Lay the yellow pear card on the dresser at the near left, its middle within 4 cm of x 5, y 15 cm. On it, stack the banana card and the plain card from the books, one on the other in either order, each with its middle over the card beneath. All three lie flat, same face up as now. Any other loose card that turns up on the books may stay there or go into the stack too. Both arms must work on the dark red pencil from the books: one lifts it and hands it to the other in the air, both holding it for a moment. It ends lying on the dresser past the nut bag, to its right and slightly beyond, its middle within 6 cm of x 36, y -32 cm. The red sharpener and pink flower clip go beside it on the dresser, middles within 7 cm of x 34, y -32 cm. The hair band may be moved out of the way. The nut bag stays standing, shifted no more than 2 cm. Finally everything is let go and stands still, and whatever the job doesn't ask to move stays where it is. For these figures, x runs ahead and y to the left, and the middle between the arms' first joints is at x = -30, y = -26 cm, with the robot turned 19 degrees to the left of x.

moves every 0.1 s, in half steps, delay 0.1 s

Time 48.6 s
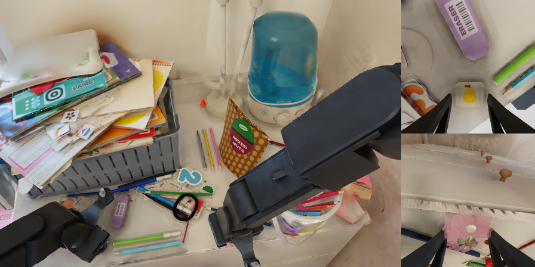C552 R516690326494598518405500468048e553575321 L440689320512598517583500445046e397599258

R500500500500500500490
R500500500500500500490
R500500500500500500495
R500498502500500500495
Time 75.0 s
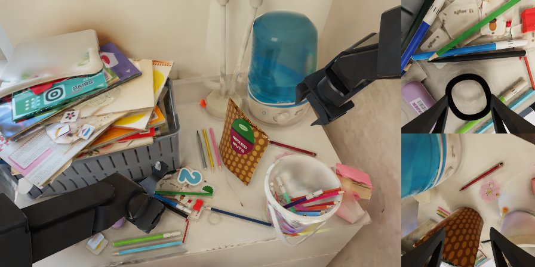C552 R559644379478594526553534422057e562543313 L468685335513597520583500444053e414596280

L498512502
L500510502
L501506504
L505500505
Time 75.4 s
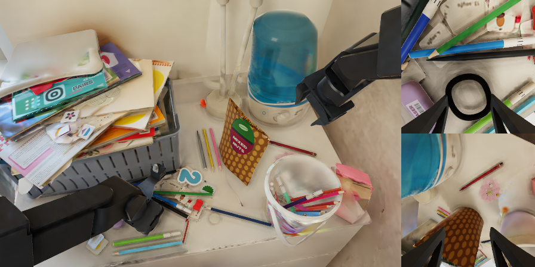C552 R559644379478594526553534422057e562543313 L467688334513597520583500445053e414598280

L505496505
L503494505
L503494505
L503494505
L502496502
hold
L500504500
L500510500
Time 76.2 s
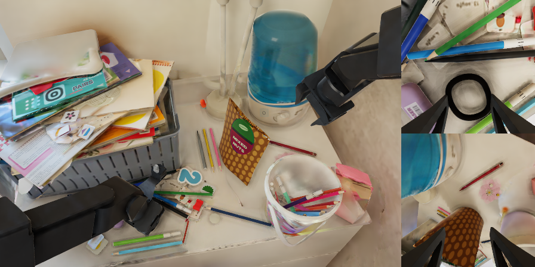C552 R559644379478594526553534422057e562543313 L468688335514597520583500444053e414598280

L498510500
L500504502
L502500502500500500514
L502500502500500500512
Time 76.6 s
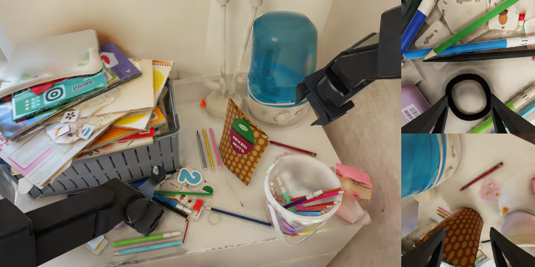C552 R559644379478594526553534422057e562543313 L467689335514597520583500445056e414599280

L502500500500500500508
hold
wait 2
L502476500
L504452501
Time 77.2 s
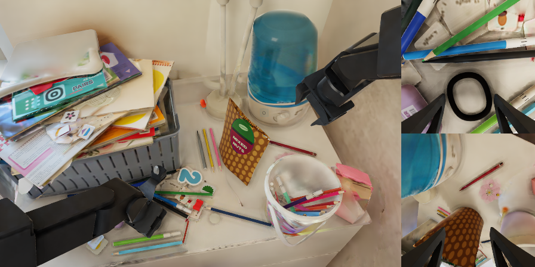C552 R559644379478594526553534422057e562543313 L467689334513597520583500445063e415599281

L532436504502498498495
L554420514505494497495
L577446514503494494490
L595474515503496494490
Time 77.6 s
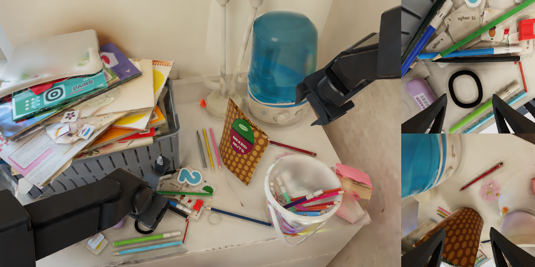C552 R559644379478594526553534422057e562543313 L472680336511597521586502449057e416596282

L585488511501496496490
L572492509499492496490
L557498508499490496490
L552502507499492496490
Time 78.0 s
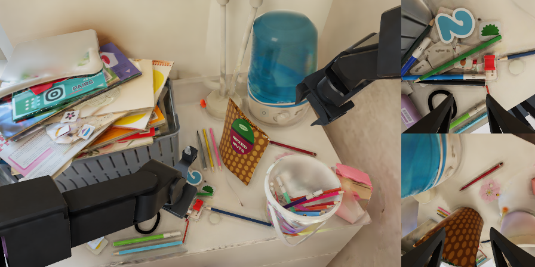C552 R559644379478594526553534422057e562543313 L487677339510597523588502453040e425597289

L541502507498494498492
L525500507
L515506505
L508514503498494498500
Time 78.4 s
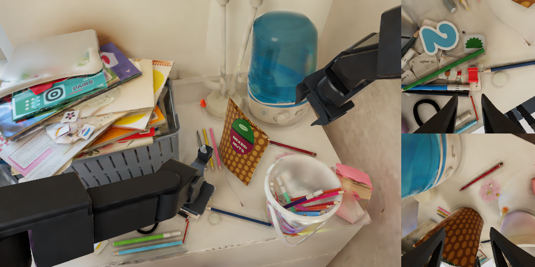C552 R559644379478594526553534422057e562543313 L495678340510597523589501455030e431599292

L506516501498494498500
L508514499
L508510503
L506512503
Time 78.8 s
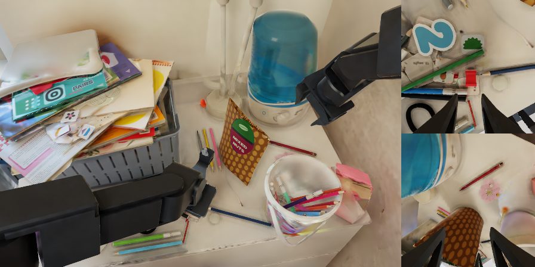C552 R559644379478594526553534422057e562543313 L496682340510597523590501456030e433601293

L506512503
L504508501
hold
hold
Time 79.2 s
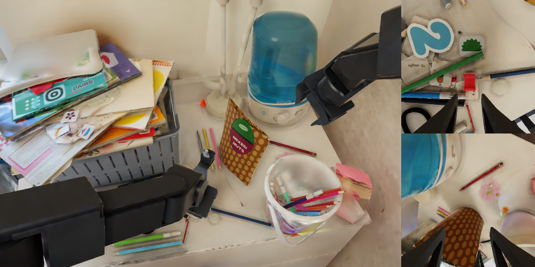C552 R559644379478594526553534422057e562543313 L496683341510597523590501457030e434603293

hold
L502508502498498500500
L503516505498496500500
L504516503
L504512503498496498500
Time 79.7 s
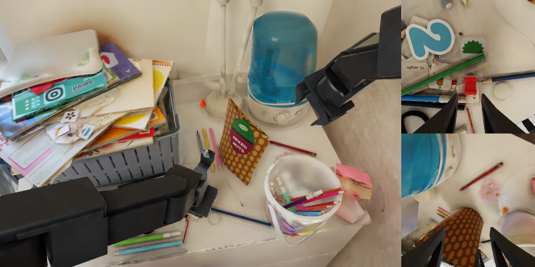C552 R559644379478594526553534422057e562543313 L497686341510597523591501458030e435604293

L501512504
L501510504
L504512503
L503512505
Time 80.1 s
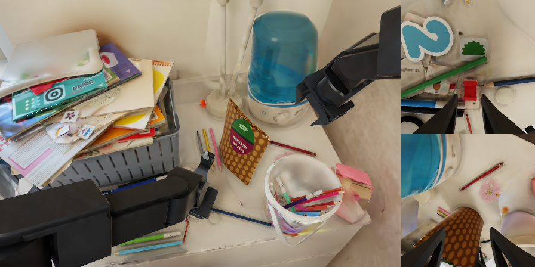C552 R559644379478594526553534422057e562543313 L497688342510597523591500459030e436605293

L502510502
L500504500
hold
L500500500500498500495
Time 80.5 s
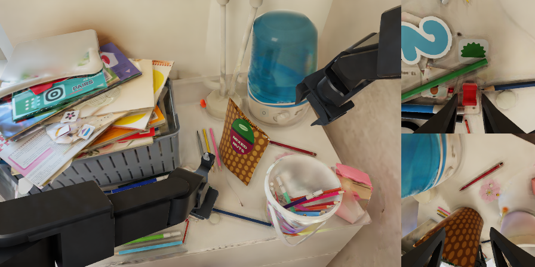C552 R559644379478594526553534422057e562543313 L497689342510597523591500459030e437606294

L500500500500498500495
L502500500500500500490
L502500500500500500490
L500500500500500500490
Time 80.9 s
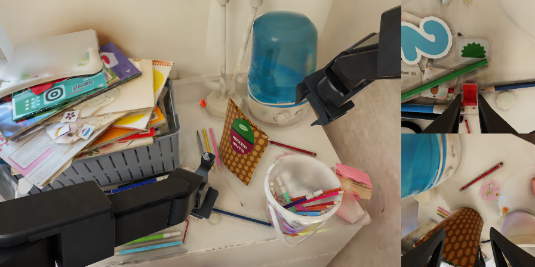C552 R559644379478594526553534422057e562543313 L497689342510597523591500460019e437606294

L500500500500500500492
L498500500500500500495
L500500500500500500495
L498500500500500500505
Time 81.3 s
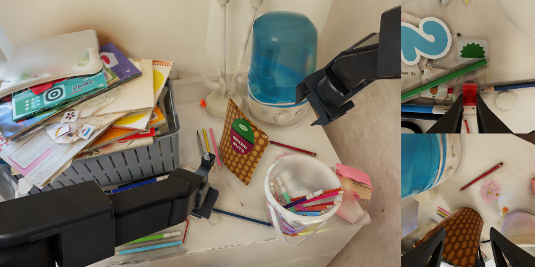C552 R559644379478594526553534422057e562543313 L497689342510597523591500459016e437606294

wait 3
L498472500
L500444500
L514438492504492499500
L519436495509482497500
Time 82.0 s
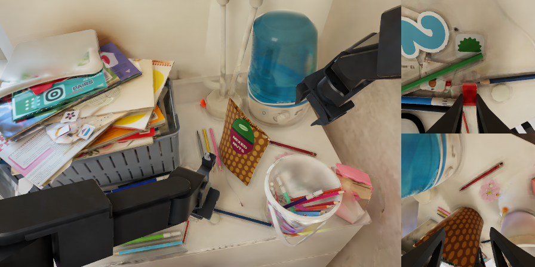C552 R559644379478594526553534422057e562543313 L497685341509597522593500462016e436605294

L537458472507478497500
L547470464507474497500
L569480457507478493500
L572492450505476493500
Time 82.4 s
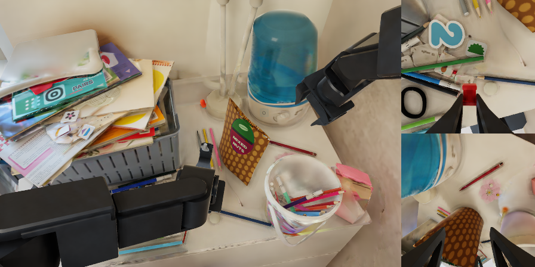C552 R559644379478594526553534422057e562543313 L500677339502595530599503484016e439605295

L566508449505476495500
L563514454505480495500
L553512465503486496500
L536516480503492496500
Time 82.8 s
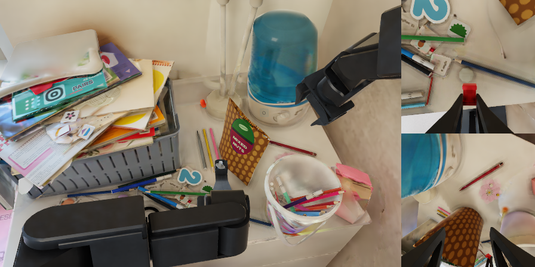C552 R559644379478594526553534422057e562543313 L511679330497595532600502504016e448615295

L522518492505494497500
L512522492502494498500
L511522494502496500500
L508506501
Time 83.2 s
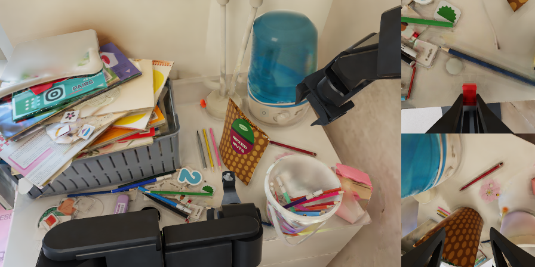C552 R559644379478594526553534422057e562543313 L515683326497594534600501508016e453622294

L505504505
L501508506
L501514504
L502514502
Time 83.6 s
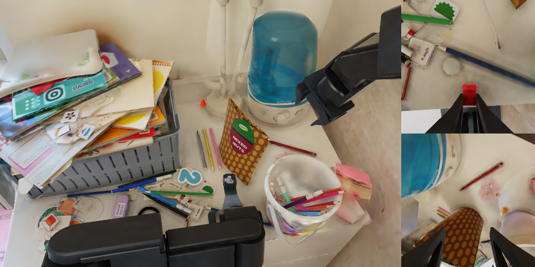C552 R559644379478594526553534422057e562543313 L515686326496594534600501509016e454624293

L501512504
L501506506
L503502505e503512494
L503498507e503510494
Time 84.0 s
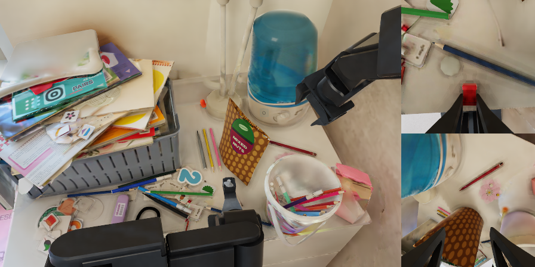C552 R559644379478594526553534422057e562543313 L515688327496593535600501509016e454626292

L504502499
L504498501
L504496503
L504496503
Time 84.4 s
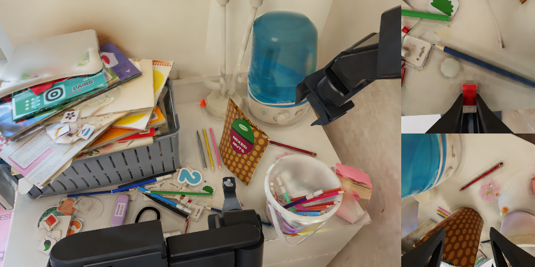C552 R559644379478594526553534422057e562543313 L515688327496594535600501509016e454627291

L502498502
hold
hold
hold
L500506502
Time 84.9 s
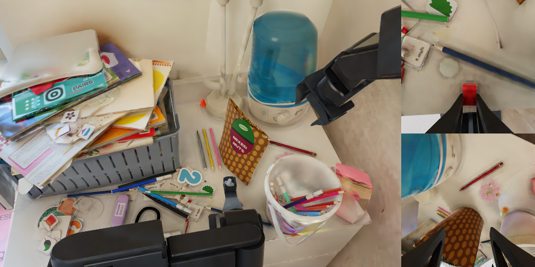C552 R559644379478594526553534422057e562543313 L516688327496594535600501509016e454627291

L499512504
L498512500
L499508496
R494494489498512502500 L500502498500500500514
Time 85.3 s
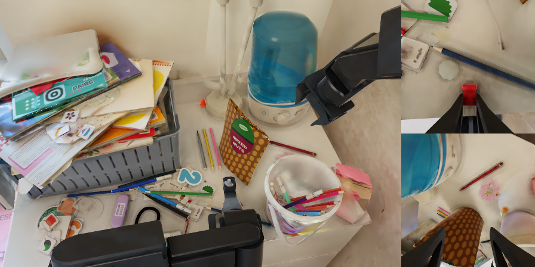C552 R559644379478594526553534422057e562542313 L515689327496594535600501509016e454628291

R490486478495524503500 L500500498500500500514
R478478466495528507495 L498472498500500500510
R472470465495532507495e538456480 L498442500
R481482472495516503500e549470488 L504448503
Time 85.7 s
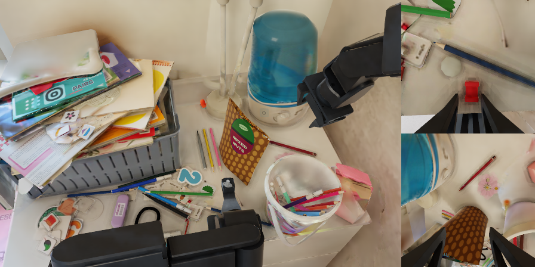C552 R558642375483595528537532413054e563539312 L515688326496594533599501510029e454627291

R478486476496516511495 L485446505502502500500
R485488473495524505495 L467450494496498499500
R477484470495520505500e531478487 L464452496
R476482473497518504500e539480489 L454446506498498500505
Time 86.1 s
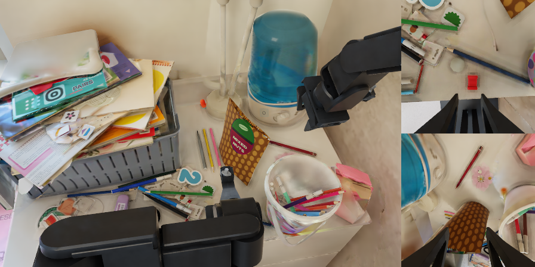C552 R555640370485595527521530407047e569535310 L513677327497594534599500510029e451619294

R475484469494524511500 L451444501494498499505
R479486470495520507500 L450444507
R473486471495520505495 L446446507498496500505
R469488466495524503495e526486490 L447448501496496497500
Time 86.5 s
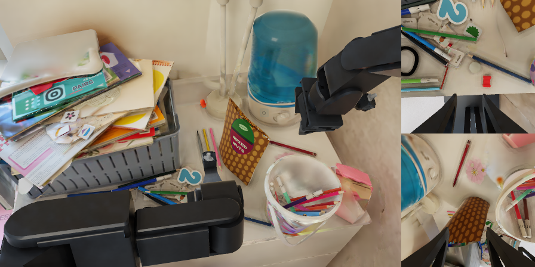C552 R552638366485595527503528404046e574532308 L504667328497595531599500512034e443610295

R469488466495518503500e532488491 L449448503498496498500e451462489
R461490458494520511500 L446448505498496500500
R470490464495524505500 L446448507498496500500
R465490459495518503500e512488492 L446448507
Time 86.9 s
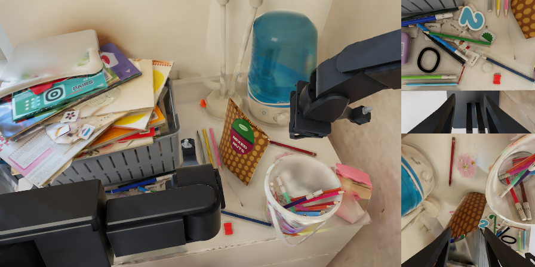C552 R547636360488596526481524405042e577530307 L494657329497596527599499515037e433601293

R460492460495518503500e511494494 L443446510498496498506
R453498453492522509500 L444450506494496497506
R467502460493520503500 L446452509
R461500458493518503500 L443450512498494500500
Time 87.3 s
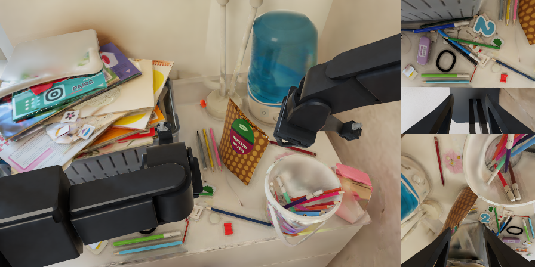C552 R541635355490596526466522408042e577528306 L485649331497597526598498517042e425593290

R452498459495520503500e500502502 L443452510494494499500
R457498458495516503500e508506503 L442452516498494498500
R453504453492518509500 L437454521498492498500
R466518453489524504500 L436456519494490499500
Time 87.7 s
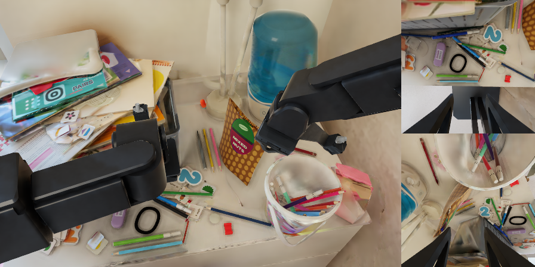C552 R534633350492596527451520415042e576528305 L476640333498597523598497519042e418584286

R463516455491518503500 L437456521496490499500
R457516454491516503500e493522515 L437456525498490500500
R461518455491520503500e500528520 L433462523494490499500e477442471
R461524455489518506500 L437462523494490499500e482438474
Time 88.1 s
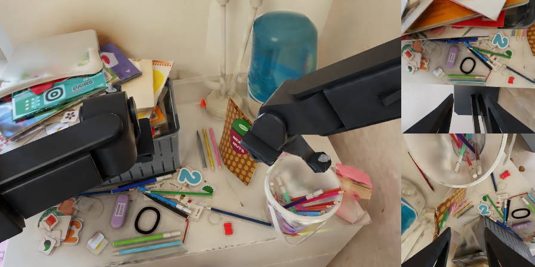C552 R527634344495597525435516425042e574529306 L466632337500598519597496522042e413577281

R471522460491518505500 L426458529499490504500
R467522466493522503500 L425472523494490501500
R466524461493518503500e492538523 L428480518492488501500
R466534461493518503500e497550530 L427484524494488501500e495456483
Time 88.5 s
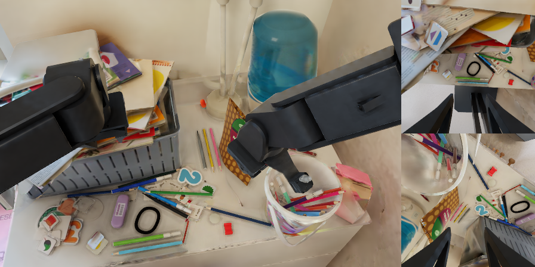C552 R523637339497597523422512438042e572534309 L455623343500598518597495525042e411568277

R467542458489522506500 L428482530494490499500e500452486
R474540463491518505500 L421482531495488503500
R473548471493518505500 L424498529496488501500
R473562471493522505500 L430514528494490501500
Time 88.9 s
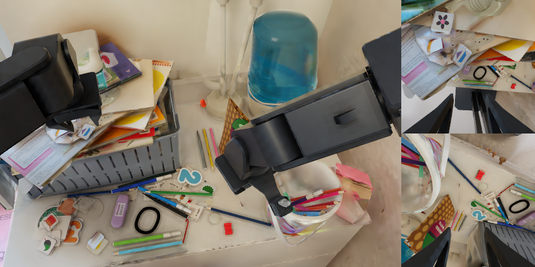C552 R518644333497598520413507451042e571543314 L445619349501599515596494528042e411562276

R474574473493522503500 L428518528494490501500e509488504
R480574478491520503500 L436524527496492501500e513488508
R484570487493518505500 L445526525495492503500
R491564492495518503500 L459522525498494502500
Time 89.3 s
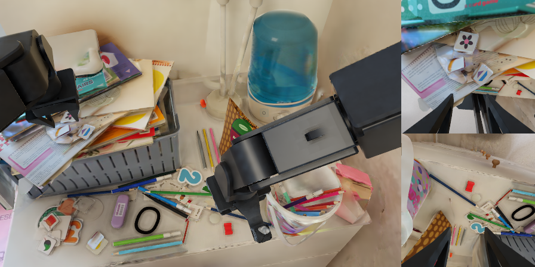C552 R515658329497599517407504465042e568557319 L434623355502599513595494531042e412561277

R495552493495516503500 L469526517496496501500
R493540495495512503500 L475532506496496501500
R494534497496512501500e478512500 L482534501496496501500
R496530497498510502500e474504499 L488530498e511494508
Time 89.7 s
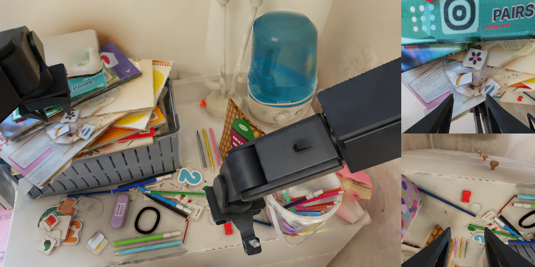C552 R514667327496599514403500474042e567566322 L429625359502599514594494533042e414562279

R503524505503504496500 L490524498e513490508
R501518504500506498500 L487518496495500505500
R502520502498506498500 L489504502
R501524494496506499500e480504498 L489508502
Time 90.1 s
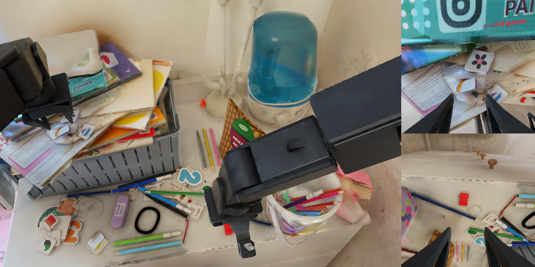C552 R514670328496599515402499478042e565567321 L428630359502599511594494533042e415563280

R501526492e476502498 L492512501
R504518503501502496500 L490514498
R501508506 L491510496
R501504504 L493508495
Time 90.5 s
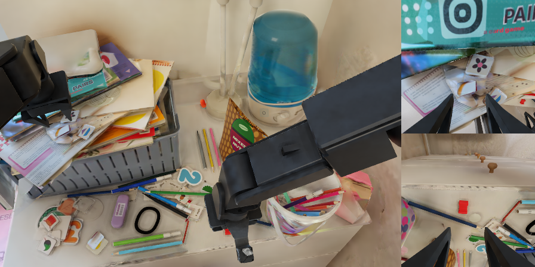C552 R514674327496599513402499481042e562568321 L428630360502599513594494533042e415563280

R500504500 L495510495
R500504500 L495510495
L497506495
L498504498
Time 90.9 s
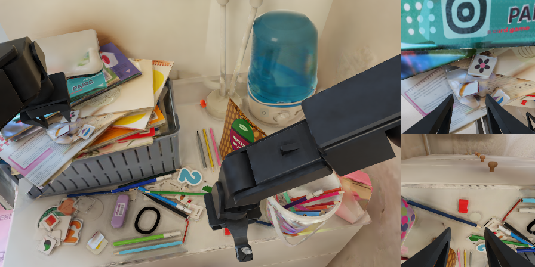C552 R514674327497599513402499481042e562568321 L427630360501599512594495533042e415563280

hold
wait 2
R503526505504500501500
R505546509506500501500
R508542503
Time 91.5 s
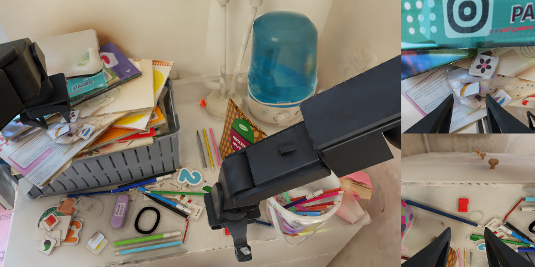C552 R514677328496599515402499482042e561570321 L427631360501599512594495533042e415563280

R503532505504500499500e480512498 L500508500500498500500
R500524514508498501500e472500495 L500516498500496502500
R505524509 L503520496500494500500
R506512511 L505516497
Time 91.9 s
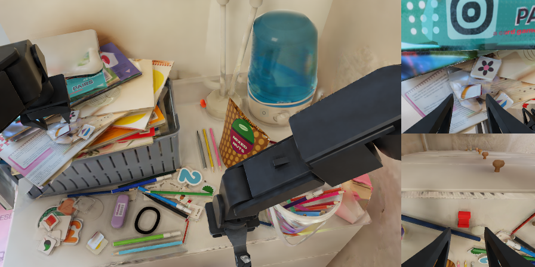C552 R514684328496598517402499481042e558574321 L426632360500599512593496536042e415563281

R504510511 L507512497e505498505
R501512506 L508510499e505498505
R501512504 L500510500
R503510505 L504508503
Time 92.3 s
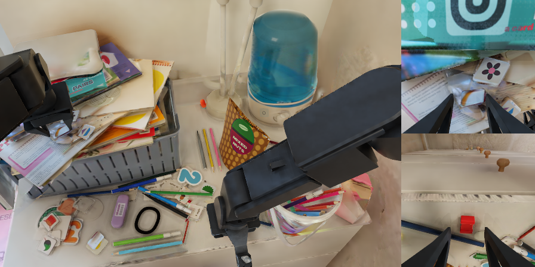C552 R515688329496598517402500481042e555574321 L427636359500599512593495537042e416564281

R503510505 L504506503
R503512505 L502510502
R501508504 L502508500
R499500504 L502508500
